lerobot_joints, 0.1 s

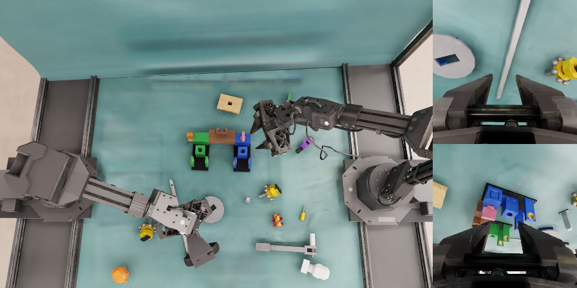R joints -29 1 33 29 39 111, 134 -108 97, -10 42 -90, -94 -33 -5, 42. L joints -16 20 12 6 70 44, -84 107 48, 13 18 -98, -46 88 10, 36. Camera -159 -6 1039, 28 2 -96, 1 -100 -1
{"right_j1.pos": -29.3, "right_j2.pos": 1.4, "right_j3.pos": 33.3, "right_j4.pos": 28.8, "right_j5.pos": 38.7, "right_j6.pos": 110.7, "right_grip.pos": 60, "left_j1.pos": -16.2, "left_j2.pos": 20.3, "left_j3.pos": 11.9, "left_j4.pos": 5.8, "left_j5.pos": 70.0, "left_j6.pos": 43.7, "left_grip.pos": 51}

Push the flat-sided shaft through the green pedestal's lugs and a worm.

{"right_j1.pos": -27.3, "right_j2.pos": 2.7, "right_j3.pos": 26.5, "right_j4.pos": 5.9, "right_j5.pos": 50.9, "right_j6.pos": 113.4, "right_grip.pos": 60, "left_j1.pos": -26.4, "left_j2.pos": 27.9, "left_j3.pos": 3.8, "left_j4.pos": 16.5, "left_j5.pos": 80.8, "left_j6.pos": 40.7, "left_grip.pos": 51}
